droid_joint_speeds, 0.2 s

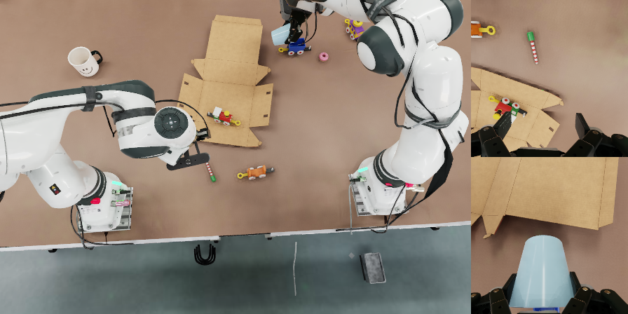R joints 43 32 -24 -105 43 134 -98, 598 -228 109, -1 31 -95, 100 2 0, 74. L joints -55 -27 -28 -156 4 131 88, 108 165 220, 26 5 -96, -16 99 1, 89. Camera -255 16 1139, 31 0 -95, -6 -100 -1

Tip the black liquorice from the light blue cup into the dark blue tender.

[-0.01, -0.01, 0.02, -0.01, -0.01, 0.01, 0.01, 0.61, 0.00, 0.00, 0.00, 0.00, 0.00, 0.00, 0.00, 0.00]
